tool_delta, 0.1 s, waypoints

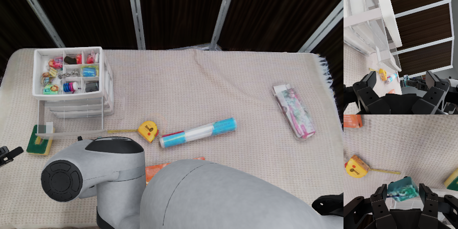R -201 697 164, -10 91 39, -97 0 -25, 55. L -452 701 153, 82 0 57, 14 -97 -21, 85. Camera 869, 3 93 36, 100 -3 0

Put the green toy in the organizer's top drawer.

R473511488507500515460 L500500500500499501500
